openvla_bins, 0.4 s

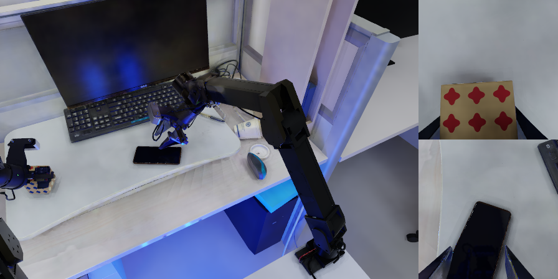R -150 1 863, -70 65 31, -34 -68 66, 56. L -480 114 791, 1 20 98, 100 -2 -1, 56. Camera 688, 0 -70 -72

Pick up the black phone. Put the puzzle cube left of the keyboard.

159 141 132 124 158 159 225 126 131 136 129 128 129 131
